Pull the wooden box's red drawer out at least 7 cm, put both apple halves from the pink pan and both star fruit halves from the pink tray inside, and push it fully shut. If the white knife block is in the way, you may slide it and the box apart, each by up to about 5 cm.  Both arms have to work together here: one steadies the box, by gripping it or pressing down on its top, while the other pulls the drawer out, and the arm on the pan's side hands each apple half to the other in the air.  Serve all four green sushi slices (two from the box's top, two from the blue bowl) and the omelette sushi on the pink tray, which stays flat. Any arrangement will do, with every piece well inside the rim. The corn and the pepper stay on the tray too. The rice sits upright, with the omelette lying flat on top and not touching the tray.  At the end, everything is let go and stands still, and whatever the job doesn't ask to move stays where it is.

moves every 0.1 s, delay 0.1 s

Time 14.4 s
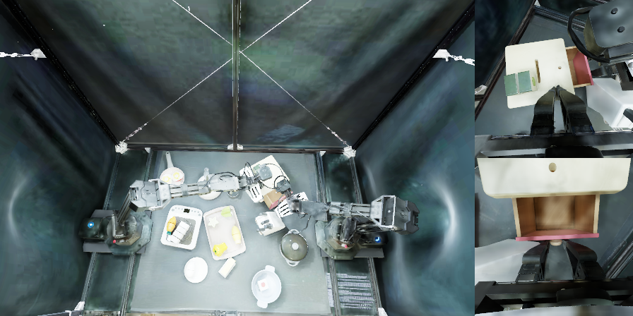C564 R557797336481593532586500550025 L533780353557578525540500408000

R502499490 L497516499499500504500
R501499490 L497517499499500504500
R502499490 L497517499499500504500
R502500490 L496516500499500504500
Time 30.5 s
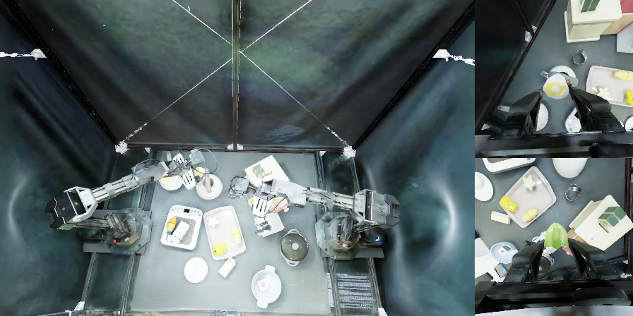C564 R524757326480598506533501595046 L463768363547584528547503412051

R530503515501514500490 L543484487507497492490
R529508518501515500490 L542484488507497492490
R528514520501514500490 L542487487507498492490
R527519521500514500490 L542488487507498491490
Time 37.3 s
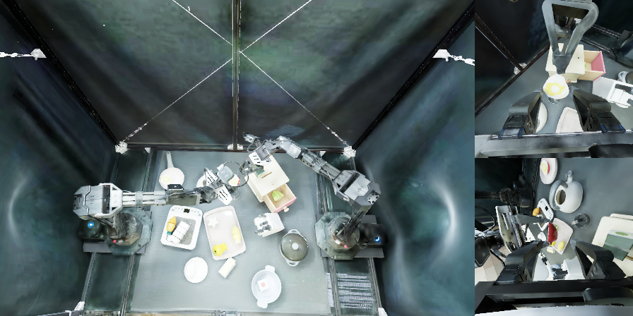C564 R508755356431566469553574541060 L501760351560561551563502423051

R488505490498499503500
R490505491
R491506491
R492506491
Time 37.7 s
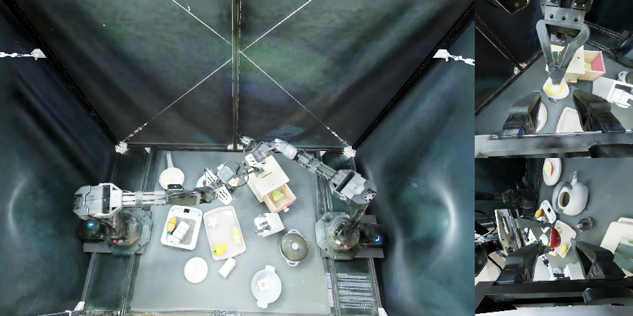C564 R503758354430564469551576540060 L501760351560561551563502423051

R493505491
R494505492
R495505492
R494505492
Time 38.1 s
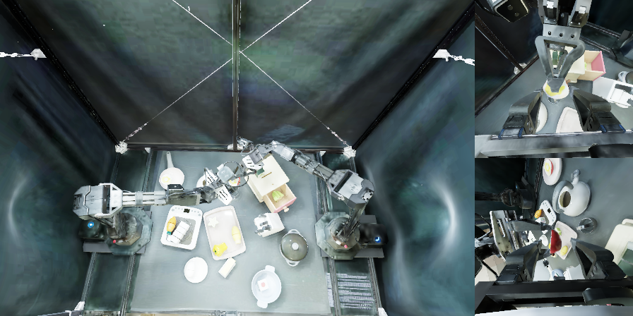C564 R501760353430564469551576540060 L501760351560561551563502423051

R496503492
R497501493
R499499494
R500500494498498501460
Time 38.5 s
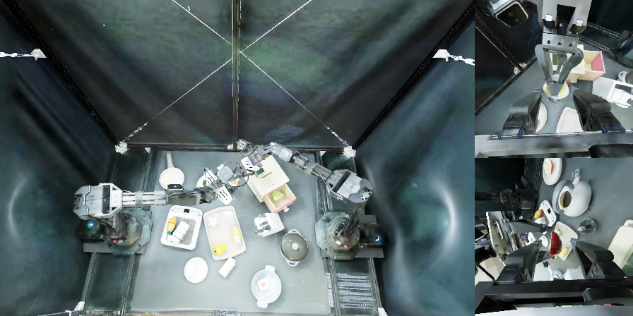C564 R500761353430564469551576540060 L501760351560561551563502423051

R499499495499499501460
R500498495499499501460
R500500495499499500471
R499499495499499501476
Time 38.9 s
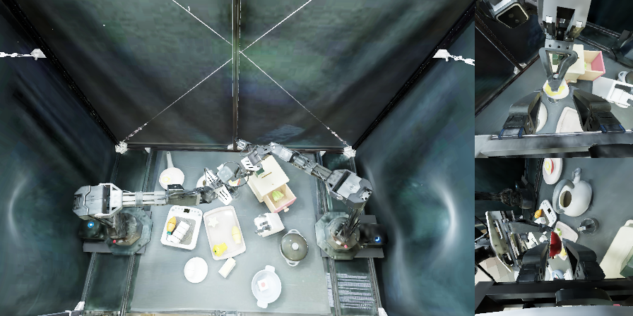C564 R500761352429563468551577540024 L501760351560561551563502423051

R499499496499499501476
R499498496500499501476
R499498496
R499499497
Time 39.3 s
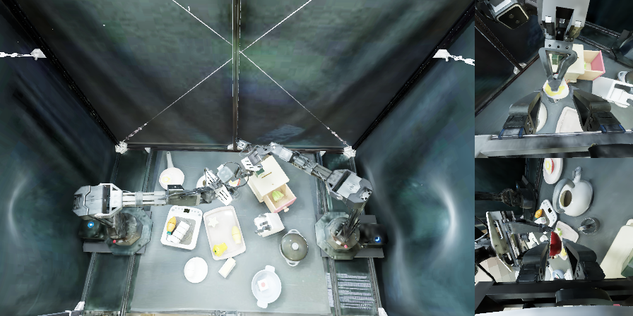C564 R500761352429563468550577539024 L502760351560561551563502423051

R499499496
R499498498
R500499497
R500499497
R499499497
R499499498
hold
hold
R499499498
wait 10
L499501501500500500514
L499501501500500500511
L500500501500500500510
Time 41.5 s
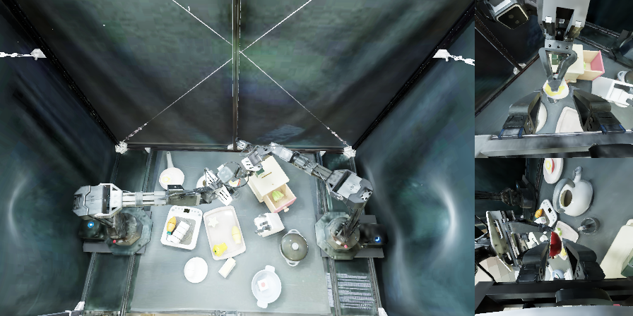C564 R500761351429563467549577540024 L502760351561561551563502422055

R502500507
R504500511499504499490
R504500511499503499490 L499502499
R503500510 L499501500
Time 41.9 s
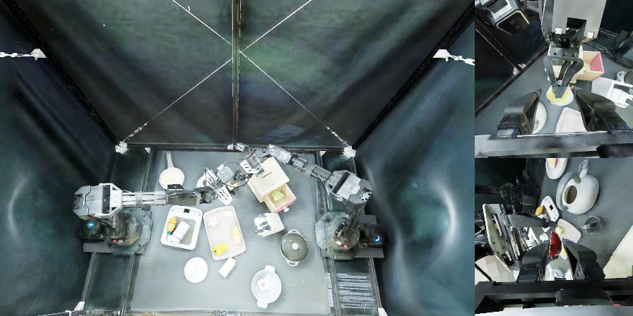C564 R499761349430563466549577541024 L502760351561561551563502422061

R507497510 L495498497
R510494510501502499490 L493494495
R522493508502502496490 L484491490499502502500
R535495508504502493490 L475490487499504505500
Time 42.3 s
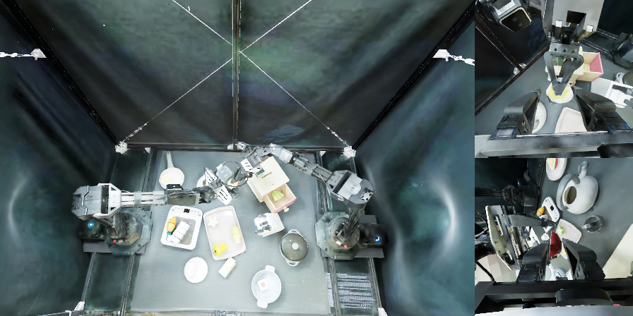C564 R500759349429562466549578539024 L501758350562561550563501422062

R547503506505501490490 L465495491498504507500
R552510503504501487490 L461500497497504508500
R542507496503501489490 L467504497496505507500
R539511491503501490490 L468512498495506507500
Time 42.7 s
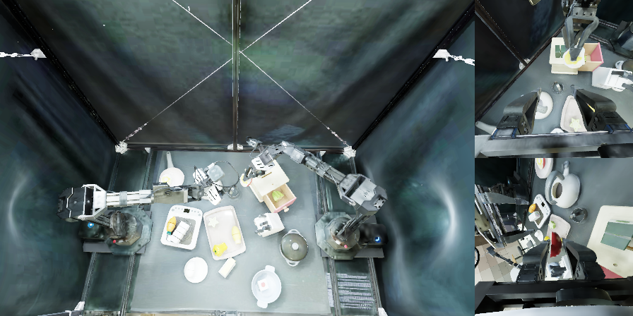C564 R512757351434569471556571542024 L491755349559565547559504420062

R540517491504501489490 L466517502495507508500
R541519492503502489490 L465520505495507508500
R540522492503502489490 L466520506495507508500
R538525492503502488490 L466521505494507508500
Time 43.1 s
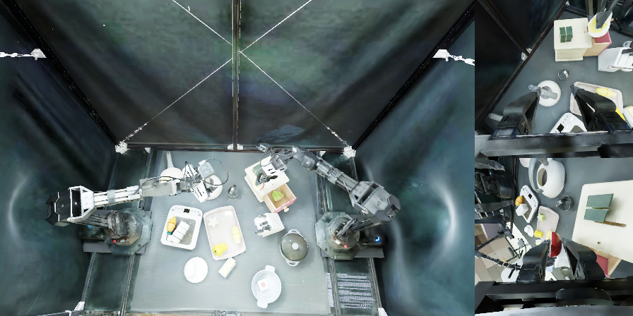C564 R527760347443578476564561546024 L477759351555574539551507414062

R537527493503502488490 L465523506494507508500
R525521496502501492490 L478517503495504505500
R524523496502501492490 L478517503495504505500
R526528495502502490490 L473520502495507507500
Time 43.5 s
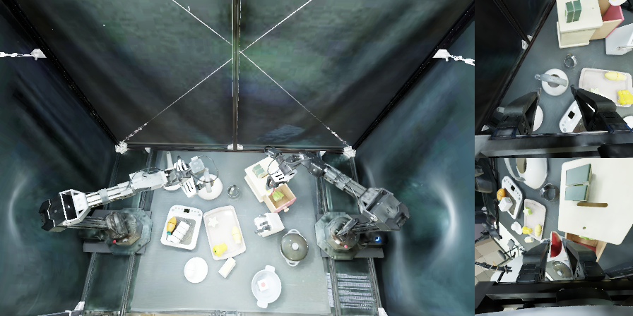C564 R538766345451585480571552548024 L466764355551580531544507410062

R531532493503502489490 L466522507495507508500
R521525495502501492490 L477517504495503505500
R517525494501501492490 L478517502495504505500
R516529493501501491490 L474519502495507507500
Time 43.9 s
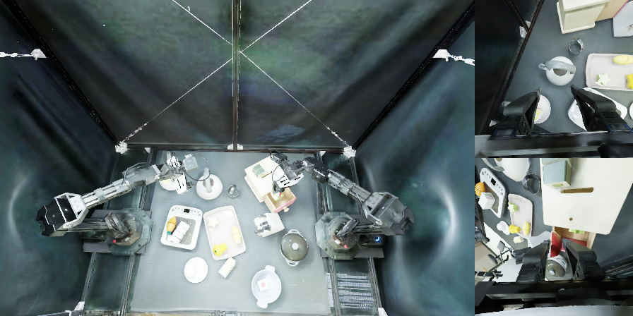C564 R546772343458590484576544548024 L456769358547585525537507407062

R518533491502501490490 L467522507495507508500
R513525492501500492490 L478517503495503505500
R507524493501500494490 L478517503495504505500
R504527493501500494490 L474520502495506507500
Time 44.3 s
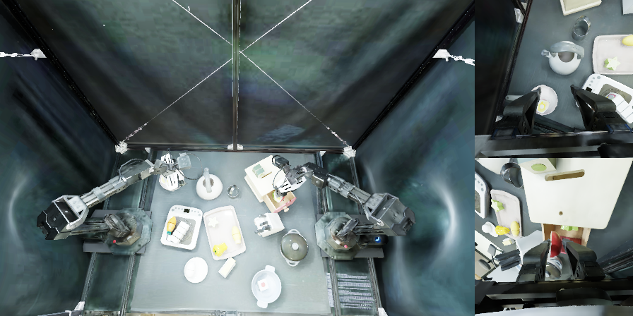C564 R550779342465593487580537548024 L446773361542589519530506405062

R503531492501500493490 L467523506494506508500
R503525493499500494490 L478519503495504506500
R502524494499500495490 L478520502494504506500
R501525494499500496490 L474523503494506507500
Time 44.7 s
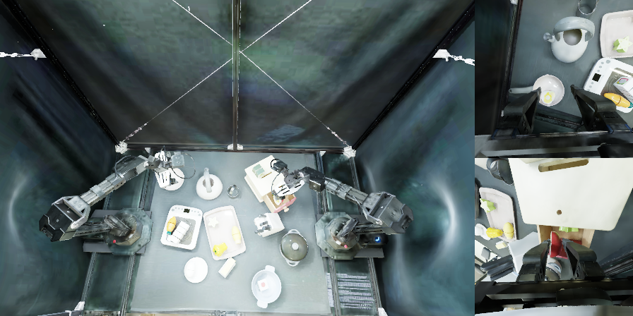C564 R550784341468594490581533548024 L436776364537592514524505403062

R501529493499500496490 L467525506493506508500
R502523493498499496490 L479520503494504506500
R501520494498500497490 L482518501494504505500
R502520495499500497490 L484517501495505505500
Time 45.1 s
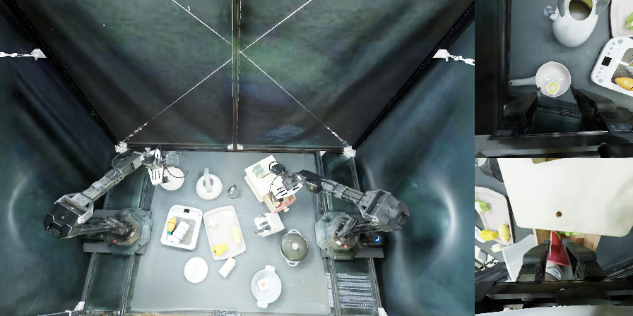C564 R549790340469595491582532548024 L426781367530595509518503402062

R501520495 L482516503496504505500
R502518495499499497490 L487514502496504504500
R500515499501501499490 L490513501496503503500
R498514501502501500490 L492511500497503503500
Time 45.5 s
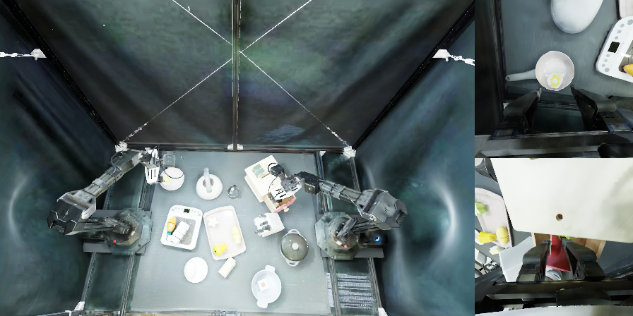C564 R548793340468595492582531548024 L419785368525597504512501401062

R497514502503501500490 L494510501497503502500
R498513502503501500490 L498508499497502501500
R500512503504502500490 L501506499
R500512503504502500490 L503505499
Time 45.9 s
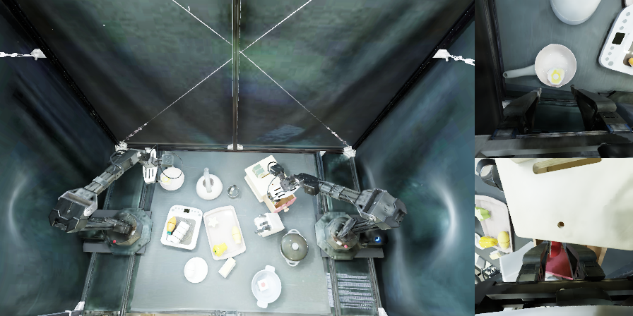C564 R546793342465594498582532548024 L416786369522597502510499401062

R500510503504501500490 L504505499
R501509502504501500490 L504505499
R502508499 L504505499
R502508499 L504502499
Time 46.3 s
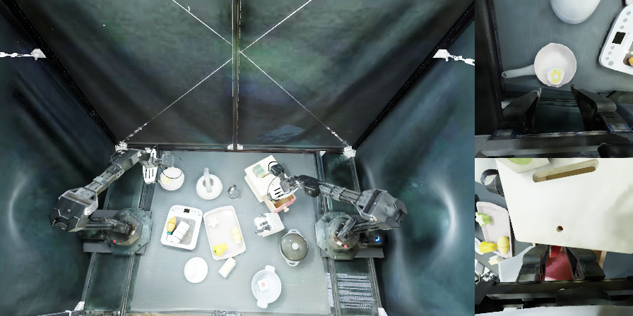C564 R545794344462593503582532547024 L416787368522598501510498401062

R503508498 L504501499
R503508498 L503500500
R503508498 L502500500
R503508498
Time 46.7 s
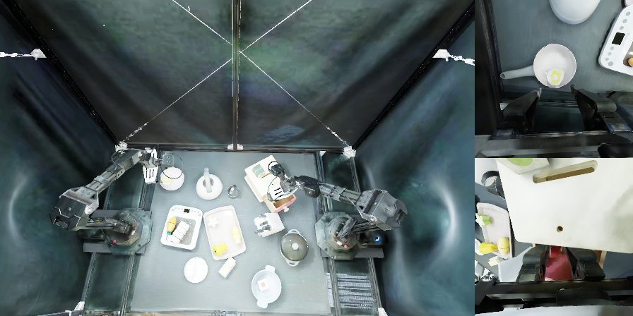C564 R545794344462592504582531547024 L416788368522597500510498401062

R503507498
R503506498
R502504499
R501503498
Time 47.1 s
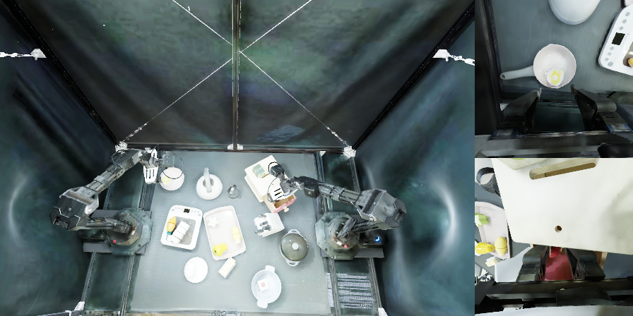C564 R545795344463593505582530548024 L417788368523597500510498401062

R501502499
R501502498
R502502499
hold
R501501499499500500514
R501501499499500500509
R501501500500500500507
R502502501
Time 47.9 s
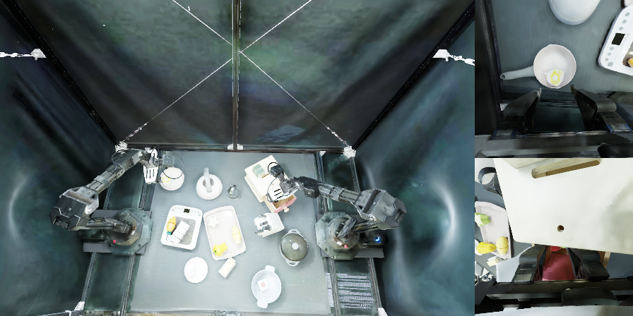C564 R544795343463593504582531548031 L417788368523597500510498401062

R502502501
R502501501
R504496501
R506491501
R510479501500499499500
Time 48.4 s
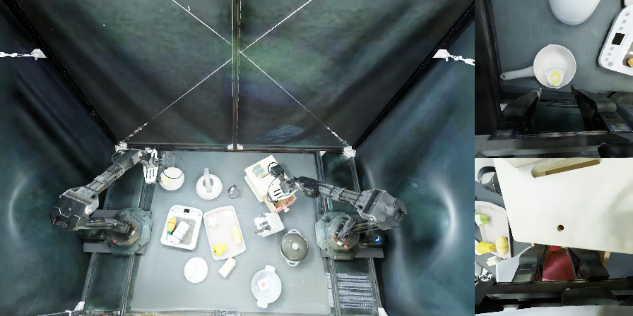C564 R545795343463593504582531548031 L417788368523597500510498401062

R511467501501499499500
R503457500503497500500
R493450501504494500500
R479457496505492500500
